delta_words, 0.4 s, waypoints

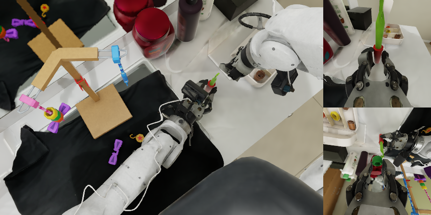R 179 752 271, -20 97 12, -56 -1 -83, 26. L 147 917 265, 60 18 78, 80 -3 -61, 21. Camera 980, 0 98 21, 100 0 0

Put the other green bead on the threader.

R left 11 tipaway 0 close 26 L right 0 tipaway 0 close 21
